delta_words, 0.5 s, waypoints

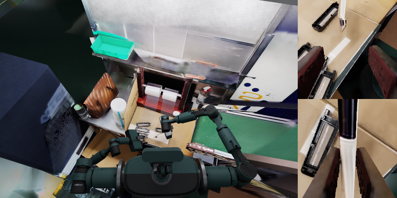R 101 1286 493, 9 100 3, 29 0 -96, 14. L -64 1247 423, 69 68 26, 35 0 -94, 42. Camera 1369, -2 85 53, 100 3 0

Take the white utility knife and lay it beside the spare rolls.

R left 78 up 17 near 40 tipaway 1 ccw 4 tipright 3 close 14 L right 0 open 1
